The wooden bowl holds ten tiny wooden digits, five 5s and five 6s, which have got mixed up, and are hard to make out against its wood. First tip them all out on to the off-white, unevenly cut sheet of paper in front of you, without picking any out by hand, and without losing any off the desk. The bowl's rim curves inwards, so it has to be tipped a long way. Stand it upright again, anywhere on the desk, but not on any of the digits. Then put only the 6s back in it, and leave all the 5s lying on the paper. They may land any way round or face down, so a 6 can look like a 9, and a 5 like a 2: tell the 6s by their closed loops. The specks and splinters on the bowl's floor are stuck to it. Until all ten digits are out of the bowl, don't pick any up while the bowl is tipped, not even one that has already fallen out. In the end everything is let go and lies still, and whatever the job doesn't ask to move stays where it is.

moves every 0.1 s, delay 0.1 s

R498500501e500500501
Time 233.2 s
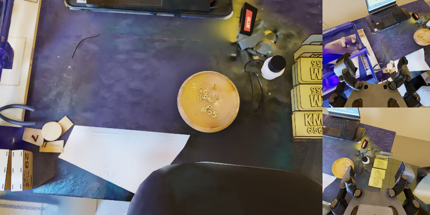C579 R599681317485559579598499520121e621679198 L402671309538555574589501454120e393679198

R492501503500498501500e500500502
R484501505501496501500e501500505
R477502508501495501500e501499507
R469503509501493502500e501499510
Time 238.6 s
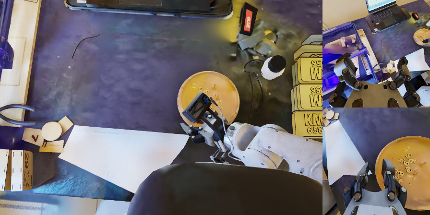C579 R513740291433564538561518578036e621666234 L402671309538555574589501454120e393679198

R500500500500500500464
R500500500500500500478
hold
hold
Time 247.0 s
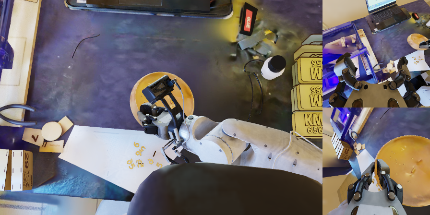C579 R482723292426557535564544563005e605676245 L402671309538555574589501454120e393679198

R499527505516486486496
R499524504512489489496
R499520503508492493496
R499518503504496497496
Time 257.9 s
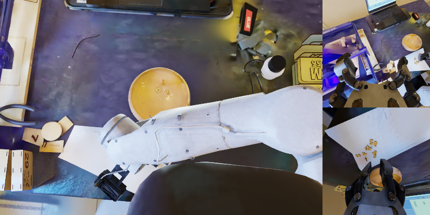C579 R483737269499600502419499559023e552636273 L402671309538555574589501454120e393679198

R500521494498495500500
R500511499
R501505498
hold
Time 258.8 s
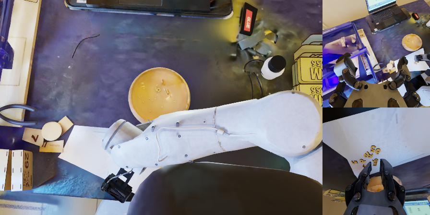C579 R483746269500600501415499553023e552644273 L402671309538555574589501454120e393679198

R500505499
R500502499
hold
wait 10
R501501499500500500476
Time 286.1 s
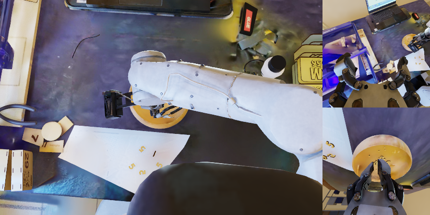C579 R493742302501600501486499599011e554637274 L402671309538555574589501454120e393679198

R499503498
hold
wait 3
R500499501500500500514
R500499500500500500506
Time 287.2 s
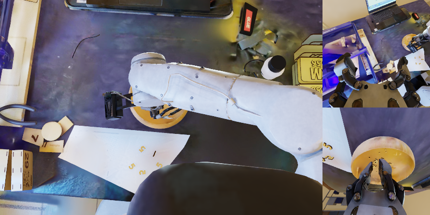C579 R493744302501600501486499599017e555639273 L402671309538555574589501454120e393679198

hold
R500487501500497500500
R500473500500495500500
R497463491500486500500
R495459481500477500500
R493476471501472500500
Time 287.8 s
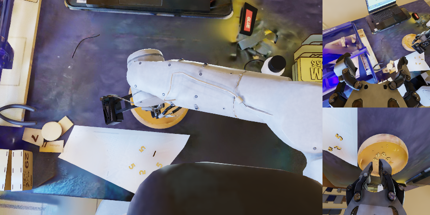C579 R493733299501600500471500596017e557633274 L402671309538555574589501454120e393679198

R493494465501470501500e506494500
R493503458499470500500e503501500
R492503457499471500500
R491509458499470500500
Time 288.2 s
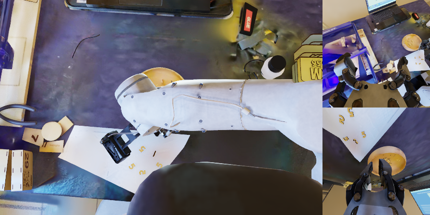C579 R491729285500600502434499575017e559629274 L402671309538555574589501454120e393679198

R491513460499469500500
R495524470499476500500
R497533480499483500500
R501530489498490499500
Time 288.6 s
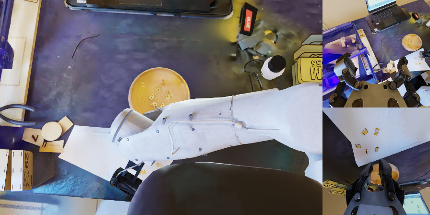C579 R488736273499600502410498544017e556632274 L402671309538555574589501454120e393679198

R501523494498495499500e491508499
R502516498e492500499
R504511498
R504507499
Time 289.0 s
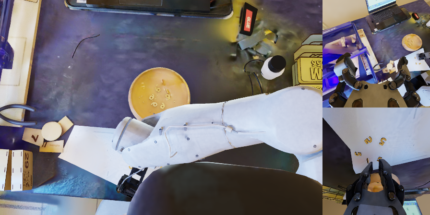C579 R488744270500600500407500538017e554637274 L402671309538555574589501454120e393679198

R504505497
R506503496
R508502496e501492500
R509501496e501490500
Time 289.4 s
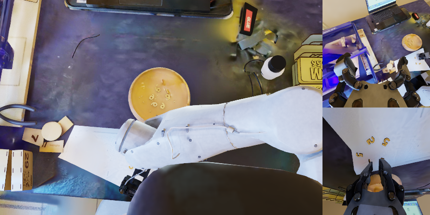C579 R490746270500600501407499538017e555637274 L402671309538555574589501454120e393679198

R511500496
R507493496
R504485498
R502464505500504500500
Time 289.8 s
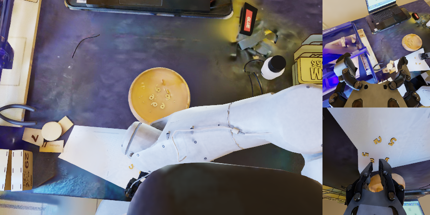C579 R493744268500600500407500538017e556632274 L402671309538555574589501454120e393679198

R503446509500508500500
R503457522502517501500e507461495
R504476528502524500500e504475496
R508491532501526499500
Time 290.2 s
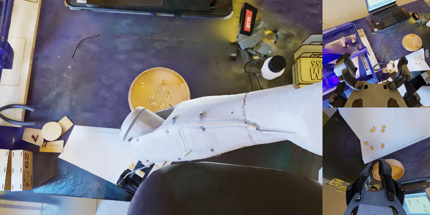C579 R494728273499600500416500555017e560621273 L402671309538555574589501454120e393679198

R507498532501527500500
R507501531501527499500
R507501530500526499500
R506501529500526500500
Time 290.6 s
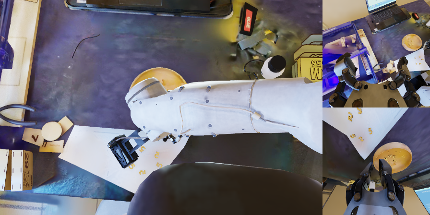C579 R496726285500600501444500583017e561619273 L402671309538555574589501454120e393679198

R506501528500527500500
R506502524500523500500
R505502519500518500500
R503502512500512500500
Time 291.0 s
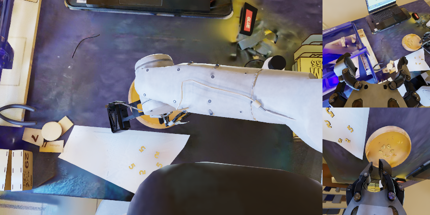C579 R498726296500600501476499597017e561621273 L402671309538555574589501454120e393679198

R502502509500508500500
R502502504499504500500
R501501501
hold
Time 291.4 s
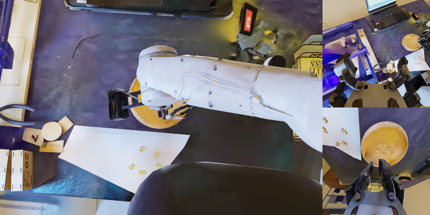C579 R498726299500600501486499599017e561622273 L402671309538555574589501454120e393679198

hold
hold
hold
hold
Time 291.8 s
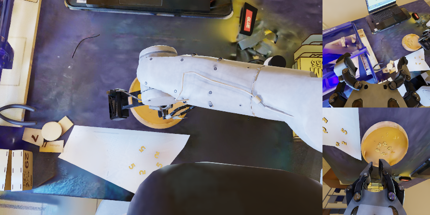C579 R498726299500600501486500599017e561622273 L402671309538555574589501454120e393679198

hold
hold
hold
hold
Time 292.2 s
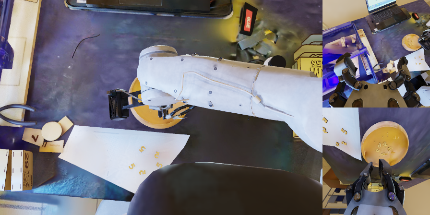C579 R498726299500600500486500599017e561622273 L402671309538555574589501454120e393679198

hold
hold
hold
hold
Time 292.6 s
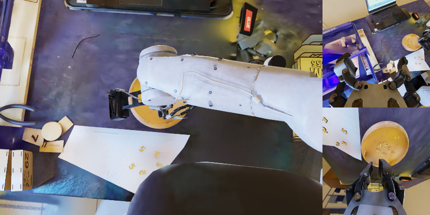C579 R499726299500600500486500599017e561622273 L402671309538555574589501454120e393679198

done
